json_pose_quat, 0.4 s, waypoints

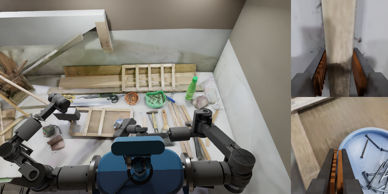R 326 158 50, 35 57 -75, 85 -52 0, 1. L 400 454 28, 1 -1 -100, -7 -100 1, 22. Camera -132 -19 1100, 55 -1 -83, -3 -100 -1
{"right": {"position": [0.326, 0.158, 0.050], "rotation": [0.173, -0.815, -0.457, -0.310], "gripper": 0.001}, "left": {"position": [0.400, 0.454, 0.028], "rotation": [0.003, 0.999, -0.033, 0.004], "gripper": 0.022}}

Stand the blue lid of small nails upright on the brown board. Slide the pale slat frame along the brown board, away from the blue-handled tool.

{"right": {"position": [0.327, 0.158, 0.046], "rotation": [0.170, -0.816, -0.456, -0.312], "gripper": 0.000}, "left": {"rotation": [0.002, 0.999, -0.037, 0.003], "gripper": 0.000}}
